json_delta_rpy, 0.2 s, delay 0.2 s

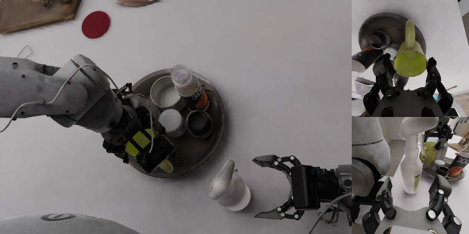R 214 -176 126, -7 100 -6, 100 7 0, 99. L 299 61 133, -11 -13 -99, -74 67 -1, 86. Camera 130 -225 859, 29 27 -92, 8 -96 -26

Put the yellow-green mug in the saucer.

{"right": {"position": {"x": -1.7, "y": 19.7, "z": -1.1}, "grip": 0.83}, "left": {"position": {"x": 3.4, "y": 2.0, "z": -11.3}, "rotation": {"roll": 0.1, "pitch": -0.1, "yaw": -0.1}, "grip": 0.55}}
